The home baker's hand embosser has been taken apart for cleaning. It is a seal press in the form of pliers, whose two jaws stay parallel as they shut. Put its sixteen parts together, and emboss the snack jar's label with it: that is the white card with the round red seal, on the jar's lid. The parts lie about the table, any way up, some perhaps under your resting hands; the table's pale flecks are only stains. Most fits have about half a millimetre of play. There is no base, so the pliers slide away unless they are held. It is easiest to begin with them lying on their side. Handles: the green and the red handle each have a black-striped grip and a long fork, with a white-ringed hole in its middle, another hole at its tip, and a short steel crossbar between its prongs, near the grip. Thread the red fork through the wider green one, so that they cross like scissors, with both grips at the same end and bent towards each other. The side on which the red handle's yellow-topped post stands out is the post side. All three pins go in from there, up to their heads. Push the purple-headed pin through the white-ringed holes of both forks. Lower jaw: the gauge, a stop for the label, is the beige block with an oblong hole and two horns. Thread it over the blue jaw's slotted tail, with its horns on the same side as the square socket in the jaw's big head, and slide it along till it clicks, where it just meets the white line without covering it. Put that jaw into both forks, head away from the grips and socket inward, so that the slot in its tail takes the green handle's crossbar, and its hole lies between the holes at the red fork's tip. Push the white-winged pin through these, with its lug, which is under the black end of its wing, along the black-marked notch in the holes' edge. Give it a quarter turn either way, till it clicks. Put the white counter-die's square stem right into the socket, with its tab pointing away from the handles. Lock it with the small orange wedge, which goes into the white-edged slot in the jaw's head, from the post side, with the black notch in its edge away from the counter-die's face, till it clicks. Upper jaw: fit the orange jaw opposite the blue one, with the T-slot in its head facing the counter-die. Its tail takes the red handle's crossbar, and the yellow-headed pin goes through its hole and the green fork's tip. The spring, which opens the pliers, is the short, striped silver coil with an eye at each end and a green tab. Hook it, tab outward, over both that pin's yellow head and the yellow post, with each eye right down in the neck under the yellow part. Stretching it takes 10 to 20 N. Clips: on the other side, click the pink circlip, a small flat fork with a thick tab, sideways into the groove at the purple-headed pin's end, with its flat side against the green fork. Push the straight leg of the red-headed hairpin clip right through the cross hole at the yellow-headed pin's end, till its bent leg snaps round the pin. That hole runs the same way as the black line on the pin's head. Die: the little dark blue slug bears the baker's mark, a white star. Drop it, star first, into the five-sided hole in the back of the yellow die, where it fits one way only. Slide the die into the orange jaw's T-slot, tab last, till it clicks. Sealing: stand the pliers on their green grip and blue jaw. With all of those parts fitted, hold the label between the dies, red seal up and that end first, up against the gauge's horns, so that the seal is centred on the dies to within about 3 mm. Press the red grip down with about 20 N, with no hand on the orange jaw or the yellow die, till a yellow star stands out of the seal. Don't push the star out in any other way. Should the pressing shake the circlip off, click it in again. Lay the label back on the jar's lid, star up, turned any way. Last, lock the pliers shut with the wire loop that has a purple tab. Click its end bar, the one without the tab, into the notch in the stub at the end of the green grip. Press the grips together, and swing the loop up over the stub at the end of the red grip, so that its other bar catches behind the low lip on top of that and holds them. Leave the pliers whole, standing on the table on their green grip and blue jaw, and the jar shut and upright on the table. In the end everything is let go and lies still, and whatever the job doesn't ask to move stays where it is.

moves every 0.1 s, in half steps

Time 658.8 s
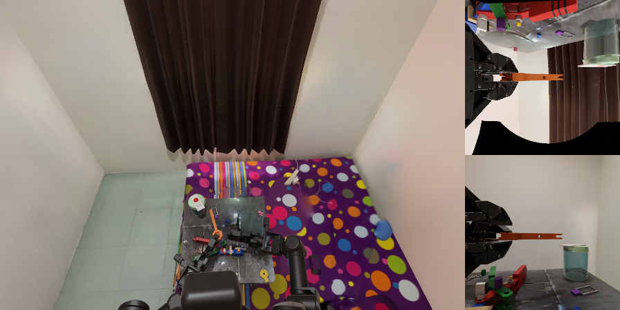C549 R499794370402500520500600501029e573768289 L487795368545500590500400500016e403773250

R500506498
hold
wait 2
R476498502
R450496505498500498500
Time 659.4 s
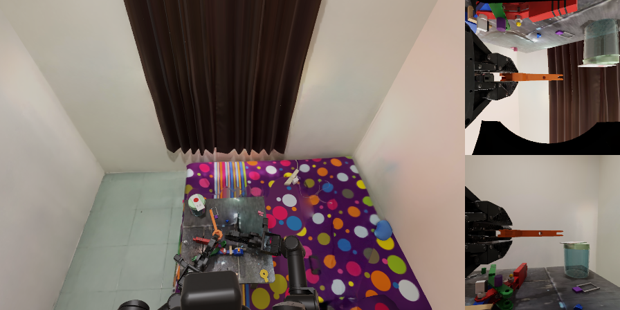C549 R496796370402502520501600500029e572769290 L487795368545500590500400500016e403773250

R446492507
R459492508e498498504
R475496508e516494502
R484510498
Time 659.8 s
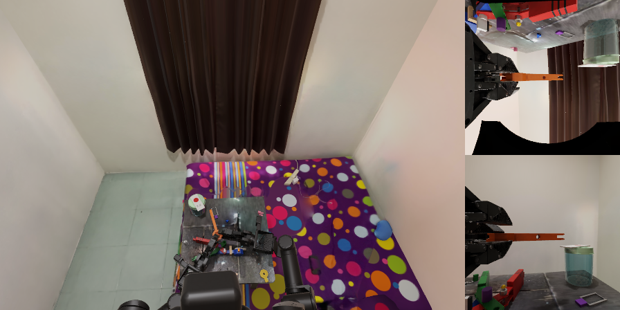C549 R488794371402501520501600500029e570769291 L487795368545500590500400500016e403773250

R490506499500500498470
R496500500500500500470
R498498498500500500480
R498500498500500500484
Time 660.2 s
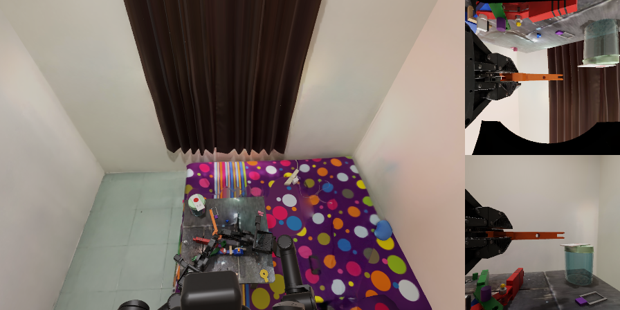C549 R488795372402502520502600500016e569769291 L486795368545500590500400500016e403773250

R498498498500500502484
R498500498500500502484
hold
hold
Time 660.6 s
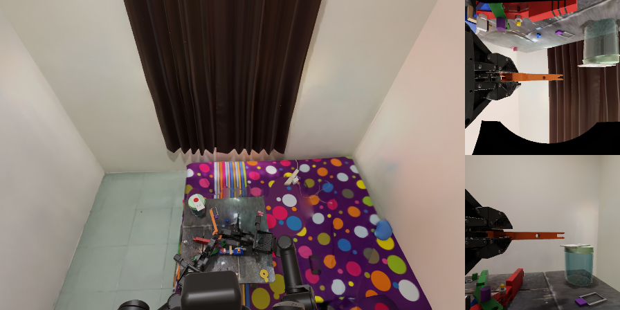C549 R488794372402501520501600500016e569769291 L486795368545500590500400500016e403773250

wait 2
L500502500500500500514
L500502500500500500510
L500500500500500500507
hold
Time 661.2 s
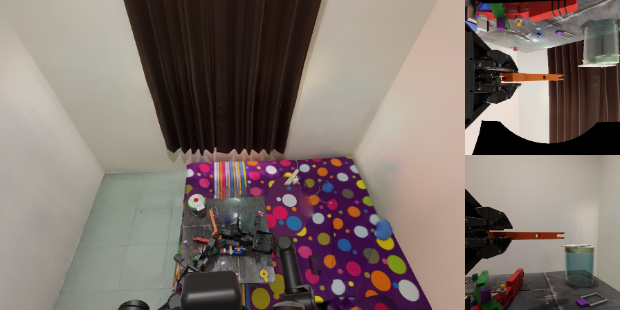C549 R487794372402501520501600500016e569769291 L487795368545500590500400500024e403772249

hold
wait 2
L490500479
L480500456
L473504446
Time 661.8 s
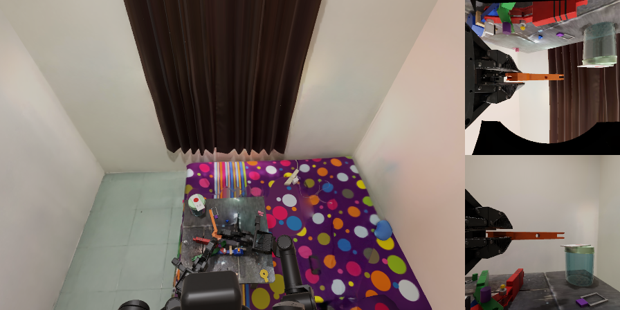C549 R487794371402501520501600500016e570769291 L484795362545500589499400500024e400770247

Re522490502 L471502446
R512508501513490491490e539472527 L477508468506512518500
R524522498528478477490 L485516485511524531500
R527514510534476475490 L484516499513528537500
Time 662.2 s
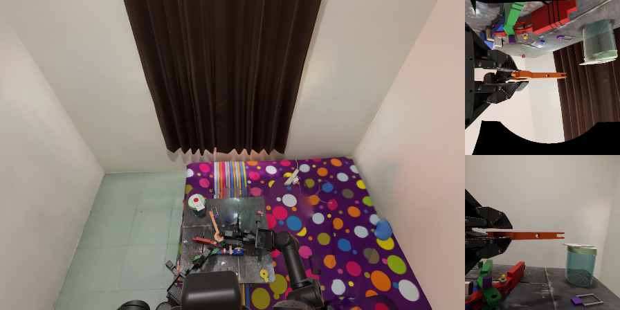C549 R490797371401507511508599513016e576764296 L481797356555503584513401495024e390764246

R525512510534474477490 L484516499511528537500
R527516510538472474490 L482516500514530539505
R531520511541470470490 L480516500516534543505
R533520509541470470490 L478520500516534545505
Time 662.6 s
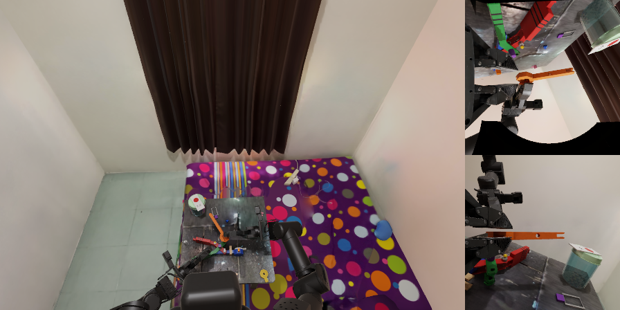C549 R497802373403525496521588542016e581755304 L478801354571514569538410479028e379756255

R531518509542470472490 L478518500516534545500e459458538
R531520507542468472490 L480518500514536545500
R531520507540468472490 L478516504516534545500
R533520509540470472490 L476514506518534545500
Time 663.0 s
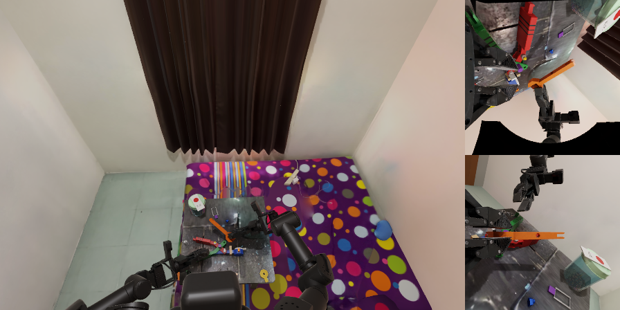C549 R503807374411544486524570568016e584750308 L475806353579530554555427460030e372748262

R535520509542470472490 L480516500516536545500
R533520507542470472490 L482516500516536545506
R533520507540470472490 L482512502516534545506
R533520507540468474490 L482512502516534543505
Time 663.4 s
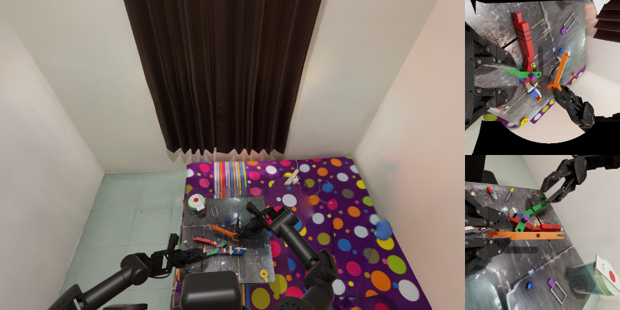C549 R511812376428568486517537591016e589745308 L470811351576555535562456435035e369742272

R533520507540468474490 L484512499516536543500
R531518505538472474490 L484514499516536543500
R527516508534476477490 L488510499516536541500
R523518506528478481490 L490510499514532539500
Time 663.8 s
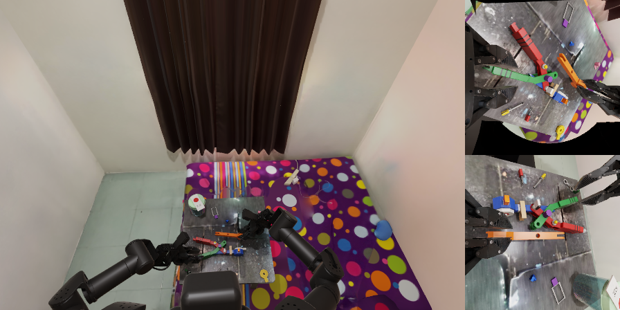C549 R517817377444582492502510599016e592742307 L466816350563574524552482417036e371741280

R521522506527480483490 L492508501513530535500
R514532503517488488490 L494506499511526529500
R506540499506496495490 L494506499508522525500e517506529
R502536500 L498504498506516518500e514508519
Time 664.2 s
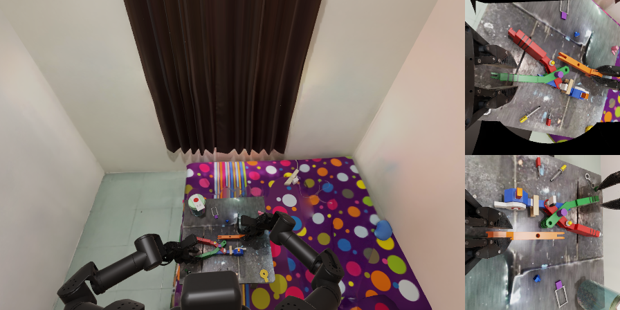C549 R520823378450586497495500600016e593742306 L464818350549585519539498408036e374741287

R502526500502498498490 L502502498505510510500
R500512502 L500502498503506506500
hold
hold
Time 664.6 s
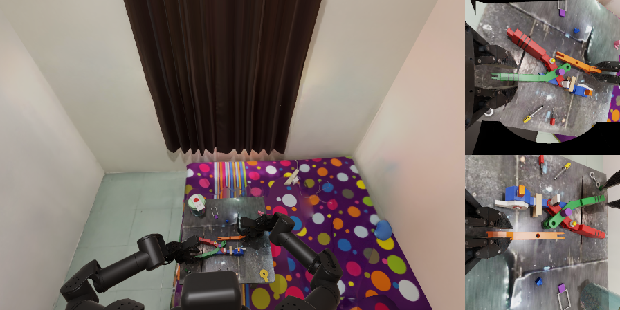C549 R520826378451587497494500600016e592743306 L464818350547586519536501407036e375742289

hold
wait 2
L511524505500504500500
L521548508502506500500
L520550504
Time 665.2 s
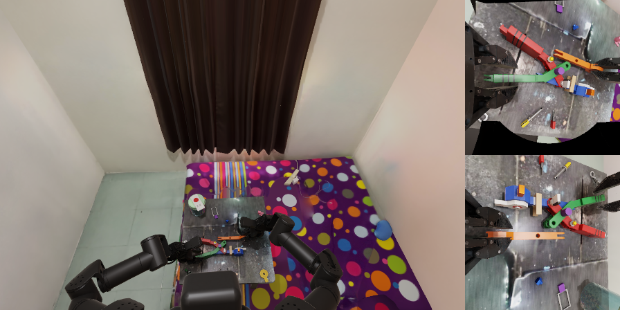C549 R520826378451587497494499600016e592743307 L467824351547586519533502406036e377744290

L516540501
L510528503
L506520501
L502510502498500500464
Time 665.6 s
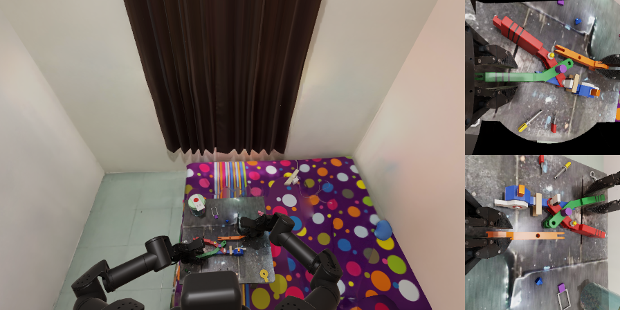C549 R520826378451587497494499600016e592743307 L469829352548586518533502406031e379747291

L502504500498500500464
L500500500500500500475
L498500500500500500486
L498502500500500500486
L498502500500500500486
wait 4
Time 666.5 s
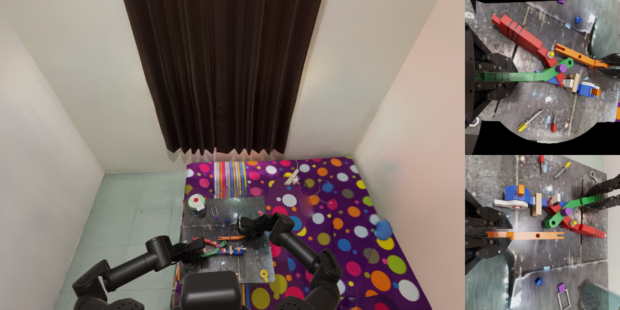C549 R520826378451587498494499600016e592743306 L469829352548586517532501405016e380747291

R501498492
R501498486
R501500486498500498490
R501500488
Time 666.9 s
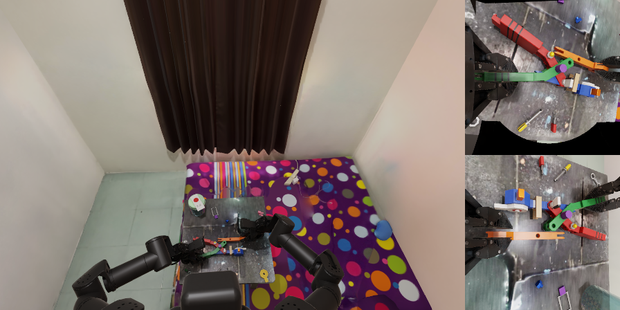C549 R520826376451587497494500600016e593743305 L469829352548586517532501405016e380747291

R501498486
R502498484
R503500486
R501500492
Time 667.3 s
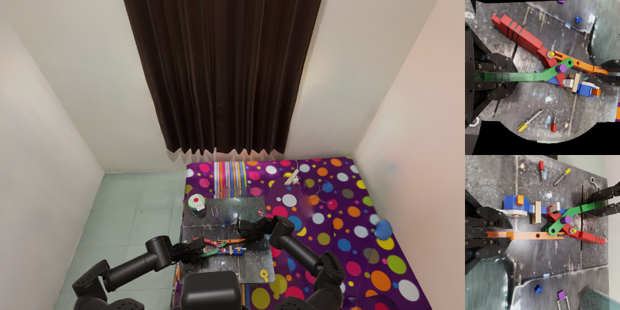C549 R520826374451587497493500600016e595742304 L469829352548586517532501405016e380747291

hold
hold
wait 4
R499500492
R496500482500500502490
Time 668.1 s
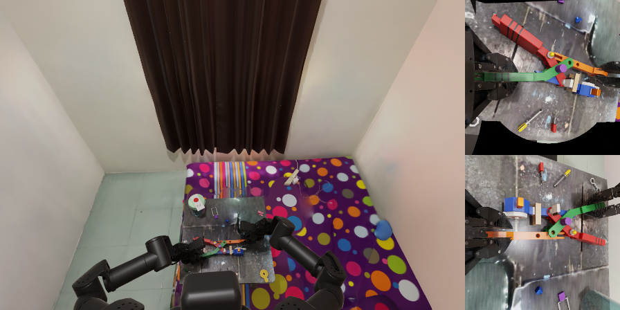C549 R520826372451587497494500600016e595742304 L469829352548586517532501405016e380747291

R485500485
R477500494
R474498498
R482498498
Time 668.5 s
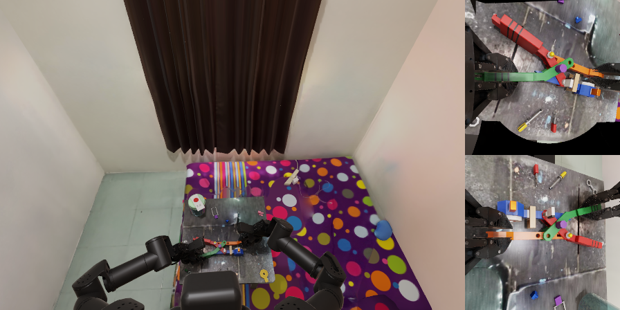C549 R517826371451587497494501600016e595743303 L469829352548586517532501405016e380747291

R484498499
R484498501
R480498500
R482498500
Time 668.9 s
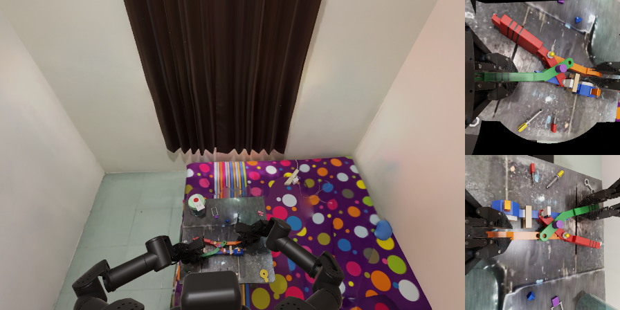C549 R515826371451587497494501600016e594744304 L469829352548586517532501405016e380747291

R480498500
R486498501
R490498501
R494498501
